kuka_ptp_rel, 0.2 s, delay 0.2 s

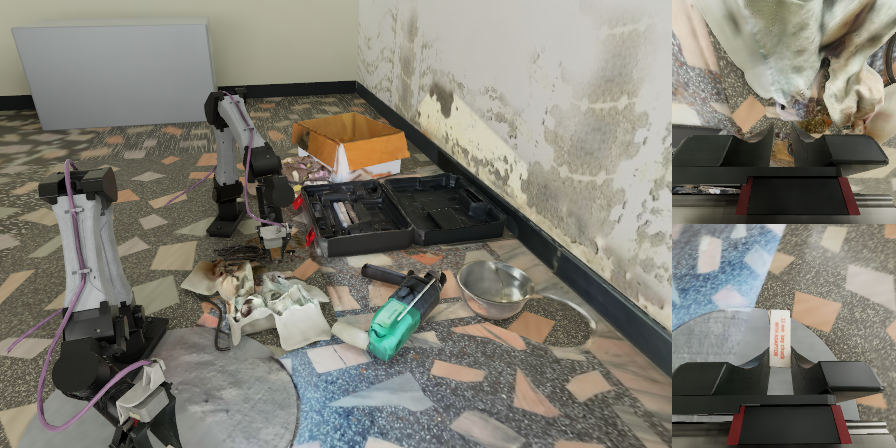R joints -65 82 27 18 -38 -25, 226 -566 79, 83 -30 -47, -34 -94 0, 27. L joints -50 102 70 -38 4 17, 235 27 71, 17 -30 -94, -93 -38 -4, 27. Camera 523 -958 729, -12 87 -48, 99 13 0

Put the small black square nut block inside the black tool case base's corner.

R: PTP_REL {A1 -0.03, A2 4.72, A3 -1.58, A4 6.66, A5 -0.02, A6 -0.02}
R: GRIP(0.0)
L: PTP_REL {A1 0.13, A2 3.24, A3 0.57, A4 0.23, A5 0.28, A6 -0.21}
L: GRIP(26.2)
